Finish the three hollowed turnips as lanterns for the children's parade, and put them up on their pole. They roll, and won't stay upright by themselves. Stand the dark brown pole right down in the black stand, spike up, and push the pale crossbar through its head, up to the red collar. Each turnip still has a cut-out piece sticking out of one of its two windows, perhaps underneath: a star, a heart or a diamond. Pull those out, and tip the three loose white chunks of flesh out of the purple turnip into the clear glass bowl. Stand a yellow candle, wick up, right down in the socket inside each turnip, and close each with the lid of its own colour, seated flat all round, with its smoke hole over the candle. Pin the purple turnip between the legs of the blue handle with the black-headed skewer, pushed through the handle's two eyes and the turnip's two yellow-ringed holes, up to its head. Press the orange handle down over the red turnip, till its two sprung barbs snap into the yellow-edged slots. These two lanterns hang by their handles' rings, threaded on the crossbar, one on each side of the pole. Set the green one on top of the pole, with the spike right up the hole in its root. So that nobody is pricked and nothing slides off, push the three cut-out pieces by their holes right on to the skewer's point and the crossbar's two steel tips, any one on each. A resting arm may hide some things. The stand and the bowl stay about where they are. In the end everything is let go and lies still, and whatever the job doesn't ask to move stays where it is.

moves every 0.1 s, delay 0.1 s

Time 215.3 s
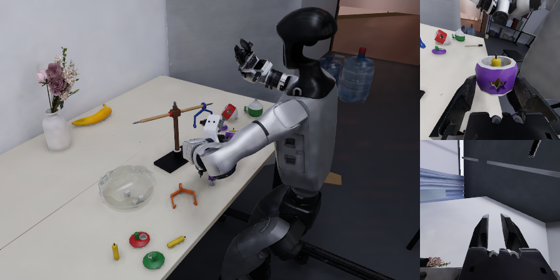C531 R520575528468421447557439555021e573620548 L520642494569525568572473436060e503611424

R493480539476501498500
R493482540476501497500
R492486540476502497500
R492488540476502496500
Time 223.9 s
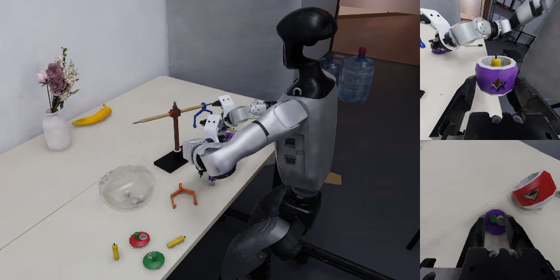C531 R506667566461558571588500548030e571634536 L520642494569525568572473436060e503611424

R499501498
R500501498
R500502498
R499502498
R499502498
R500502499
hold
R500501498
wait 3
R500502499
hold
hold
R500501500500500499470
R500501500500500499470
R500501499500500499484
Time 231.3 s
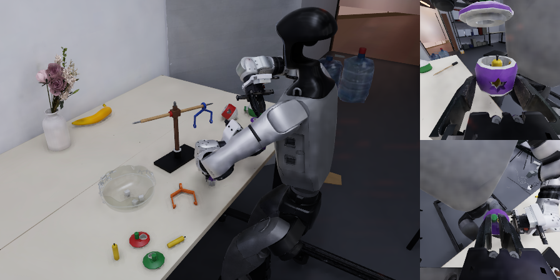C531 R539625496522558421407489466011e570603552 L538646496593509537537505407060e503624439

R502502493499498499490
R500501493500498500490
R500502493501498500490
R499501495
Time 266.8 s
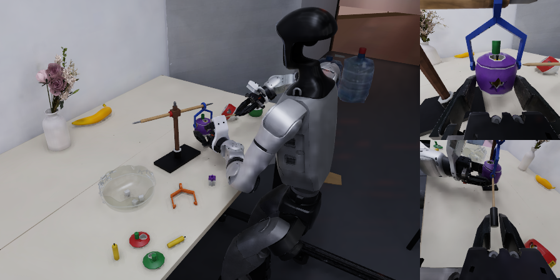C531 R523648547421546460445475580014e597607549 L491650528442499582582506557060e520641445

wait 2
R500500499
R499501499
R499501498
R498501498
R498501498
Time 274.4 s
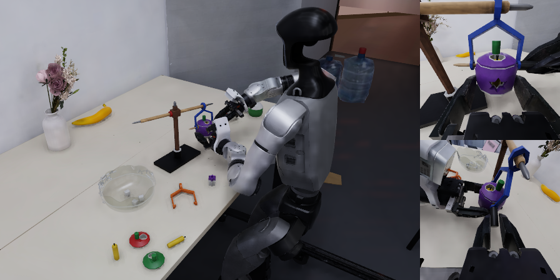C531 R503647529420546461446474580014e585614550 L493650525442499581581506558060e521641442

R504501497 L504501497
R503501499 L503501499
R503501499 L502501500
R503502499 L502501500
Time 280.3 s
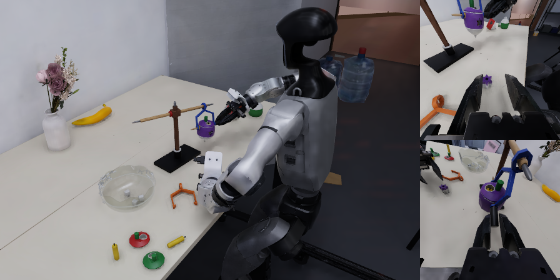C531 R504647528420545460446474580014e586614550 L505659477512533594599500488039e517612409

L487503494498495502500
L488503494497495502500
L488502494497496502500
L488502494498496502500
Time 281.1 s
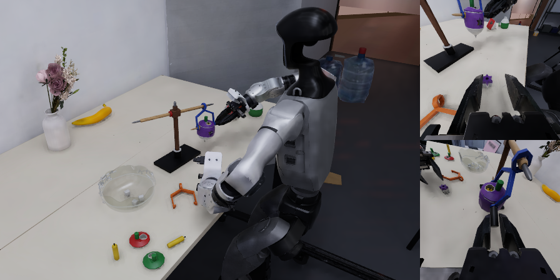C531 R504647528420545460445474580014e586614550 L504659476512533594599500488039e517612409

L488502494497496502500
L488503494497495502500
L488502495498495502500
L488502495498496502500
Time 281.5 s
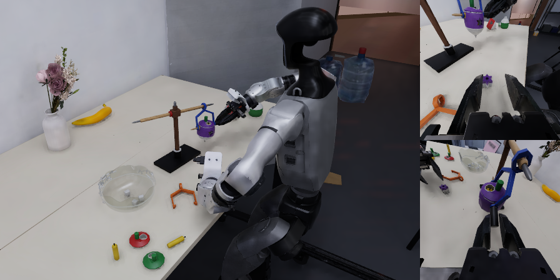C531 R504647528420545460445474580014e586614550 L504659476512533594599500488039e517612409

L489502494498496501500
L488503494497496502500
L487502494497495502500
L488503494497495502500
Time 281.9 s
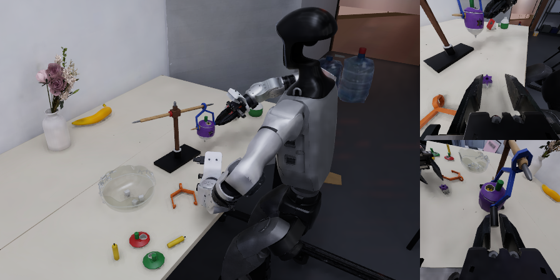C531 R504647528420545460445474580014e586614550 L504659476512533594599500488039e517612409

L488503494497496502500
L488503495498496502500
L489503495498496502500
L488503494497495502500
L488502494497495502500
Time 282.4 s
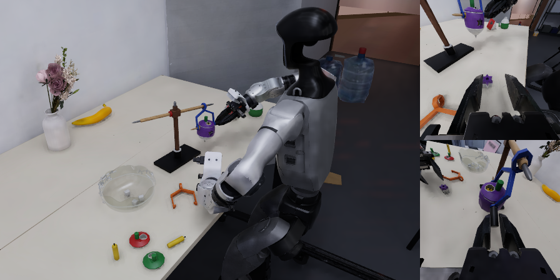C531 R504647528420545460445474580014e586614550 L504659477512533594599500488039e517612409

L489502494497496502500
L489503494497496502500
L489503494497496502500
L489503494497496502500
L489503494497496502500
L489503494497496502500
L489503494497496502500
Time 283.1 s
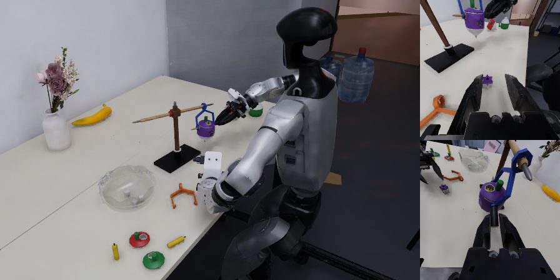C531 R504647528420545460445474580014e586614550 L504659476511533594599500488039e516612409

L490502495498496501500
L493502496499497501500
L496501498
L497500499
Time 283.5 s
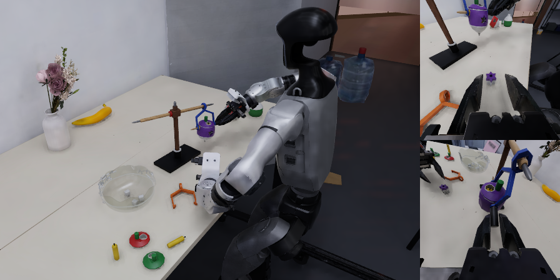C531 R504647528420545460445474580014e586614550 L502660475508535593600501491039e517611409

L498499499
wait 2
L495506499500498501500
L492512499499497501500
L491515498499496501500
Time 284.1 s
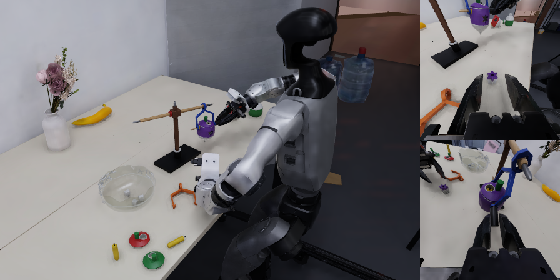C531 R504647528420545460445474580014e586614550 L501661475507535593600501493039e517612409

L492513498499497501500
L495508499
L497505502
L499503505
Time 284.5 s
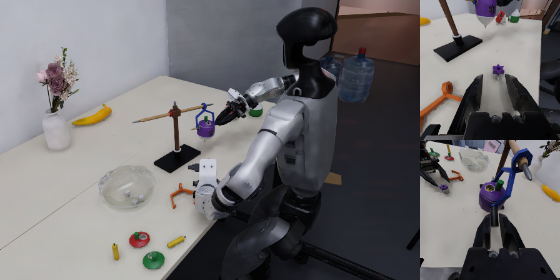C531 R504647528420545460445474580014e586614550 L499665475503535593600501496039e517616410

L500504507
L500506506
L500506507
L500505505
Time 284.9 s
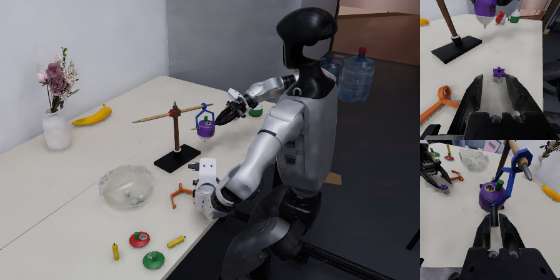C531 R504647528420545460445474580014e586614550 L499666477503535594600502496039e517617411

L500503502
hold
hold
hold
L499501500499500501470
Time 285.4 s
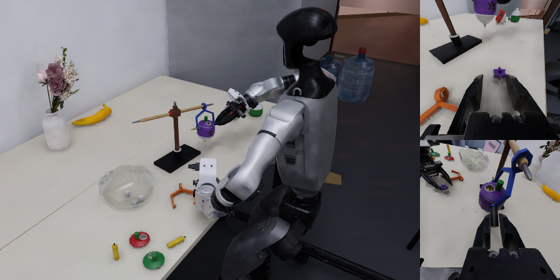C531 R504647528420545460445474580014e586614550 L499666478503535594600501496039e517618412

L500501500499500501470
L500501500500500500483
L500500500500500500489
L500500500500500500489
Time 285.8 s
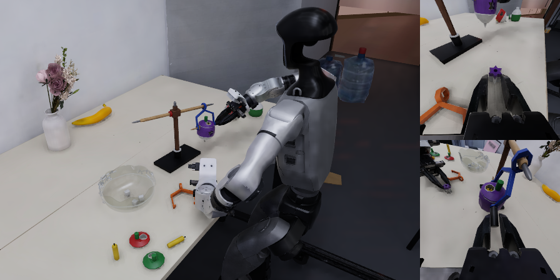C531 R504647528420545460445474580014e586614550 L499667478503536593600502496021e517618412

L501501500499500500489
L501501500
L501500500
L500500499
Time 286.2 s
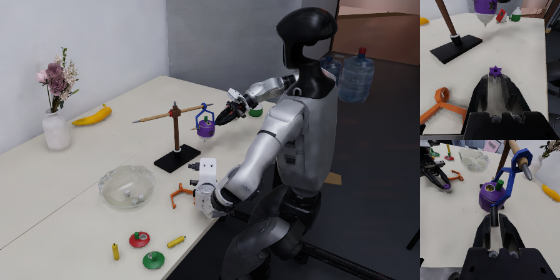C531 R504647528420545460445474580014e586614550 L499667478503536593600502496021e517618412

hold
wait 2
L502487500500501499490
L502474501501501498490
L504470507505500491490
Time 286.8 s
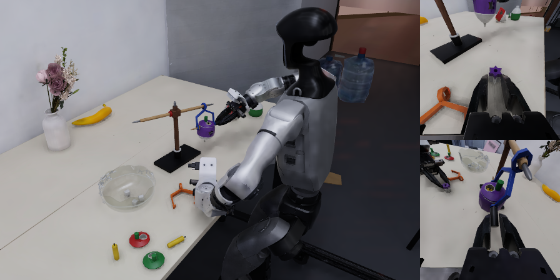C531 R504647528420545460445474580014e586614550 L499665477504537593600502495021e516616411

L504475511508499485490
L502481512509498480490
L498484511509498480490
L496485512509497479490
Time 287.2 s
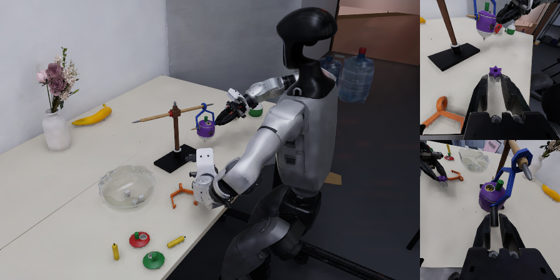C531 R504647528420545460445474580014e586614550 L500657480509529595599486495021e515612411

L495486513509497479490
L491487512508497478490
L489487513508497478490
L486488513508496478490
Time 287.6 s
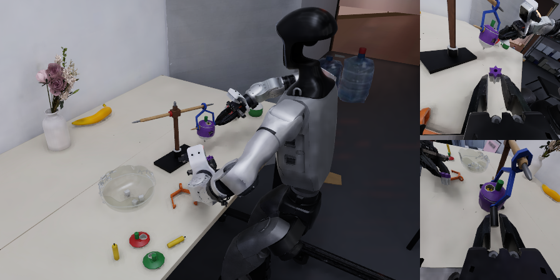C531 R504647528420545460445474580014e586614550 L498653485512517598592462495021e514615413

L485488513508496478490
L483488513508496479490
L481489513507495479490
L480490514507495479490
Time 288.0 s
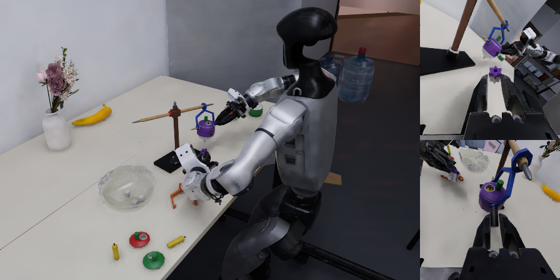C531 R504647528420545460445474580014e586614550 L494650489511506599579440494021e512617416

L478490514507494478490
L477490514507494478490e499515512
L477490514507494478490e501517513
L478491513507493479490
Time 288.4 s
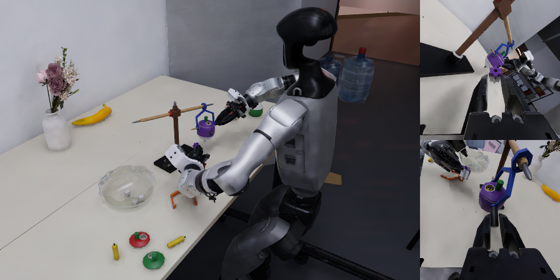C531 R504647528420545460445474580014e586614550 L487648494506496600561421493021e510621420

L477492512507492480490
L482493512507492480490
L486494512507492480490
L493496510508492480490
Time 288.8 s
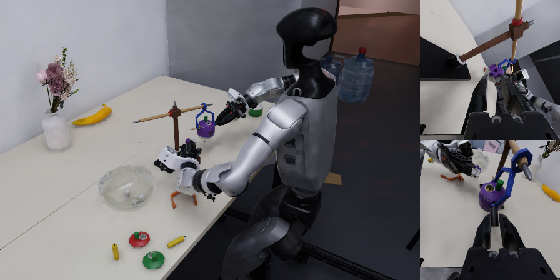C531 R504647528420545460445474580014e586614550 L482647499495489599540409492021e511626425

R499499500 L498497508507492482490
L498495505506494488490
L499492506505497493490
L499492508504498495490
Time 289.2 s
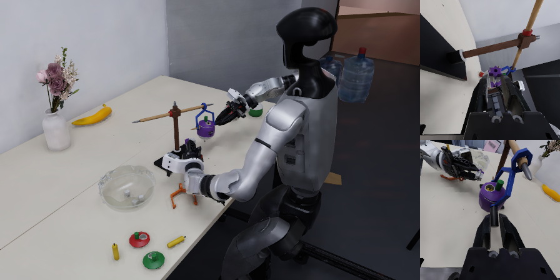C531 R504647528420546460445474580014e586614550 L481648501485486598522403489021e516633426

R499498500 L501494509504498494490
R499498500 L501494510504497494490
R500498499 L500493507504498497490
R500498499 L499493504503499499490
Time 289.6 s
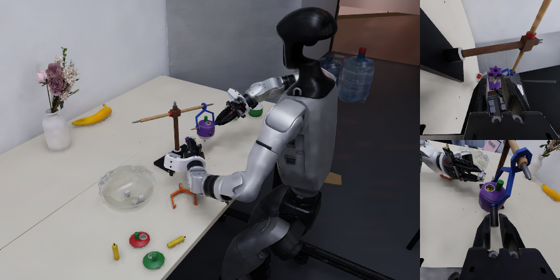C531 R504647528420546460446474580014e586614550 L481648503481485597515402488021e518635428

R500498499 L500494502
R499498499 L500495502
R499498499 L500494502
R500498499 L501494502
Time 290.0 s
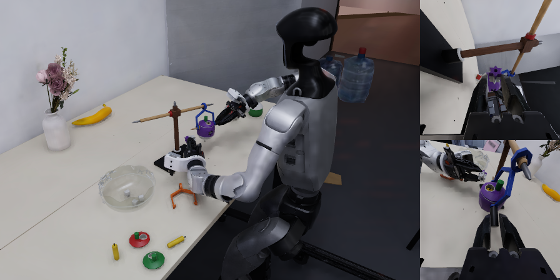C531 R504647528421546460445474580014e586614550 L481648504480485597515402488021e519636428

R500498499 L501494502
R500498499 L501494502
R499498499 L500494502
R499498499 L500495502
L500496502
R499498499 L500496502
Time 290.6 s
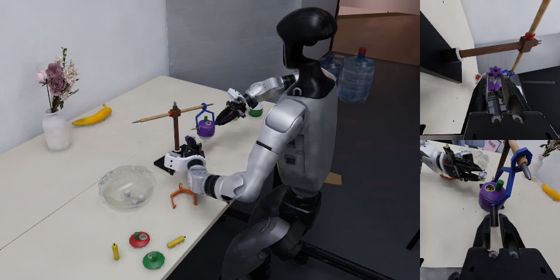C531 R504647528421546460445475580014e586614550 L481647504480484597515402487021e519636428

R499498499 L500496502
L500496501
L500496501
L500496501
L500496501
L500497501
L500497501
L500497501
L500497501
L500498501
L499498501
L499498501
L499498501
L496495502500499501490
L493492504499497502490
L492491507499497502490
L493491508500498502490
